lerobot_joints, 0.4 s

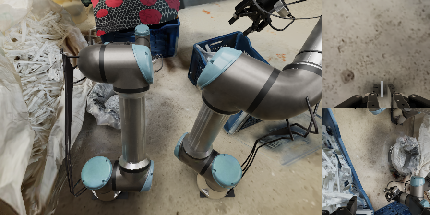R joints 52 -83 64 -48 -63 -44, 490 -302 457, 0 58 -82, 0 82 58, 88. L joints -91 -126 -89 -54 90 -41, 668 87 14, 0 -1 -100, -64 77 -1, 20. Camera -172 16 934, 53 -2 -85, -2 -100 1
{"right_j1.pos": 52.0, "right_j2.pos": -82.7, "right_j3.pos": 63.5, "right_j4.pos": -47.8, "right_j5.pos": -63.1, "right_j6.pos": -43.8, "right_grip.pos": 100, "left_j1.pos": -91.5, "left_j2.pos": -126.4, "left_j3.pos": -89.2, "left_j4.pos": -54.2, "left_j5.pos": 89.8, "left_j6.pos": -41.4, "left_grip.pos": 23}

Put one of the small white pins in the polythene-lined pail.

{"right_j1.pos": 52.0, "right_j2.pos": -82.7, "right_j3.pos": 63.5, "right_j4.pos": -47.8, "right_j5.pos": -63.1, "right_j6.pos": -43.8, "right_grip.pos": 100, "left_j1.pos": -91.5, "left_j2.pos": -126.4, "left_j3.pos": -89.4, "left_j4.pos": -54.0, "left_j5.pos": 89.7, "left_j6.pos": -41.4, "left_grip.pos": 21}
